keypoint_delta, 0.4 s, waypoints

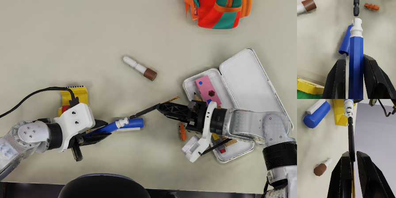R 28 827 223, -94 26 24, -27 -96 -2, 7. L -90 859 185, 80 56 22, 33 -10 -94, 16. Camera 913, 0 96 28, 100 0 0

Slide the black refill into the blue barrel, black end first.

R497502499498495498502507499 L500500500495501515505498485
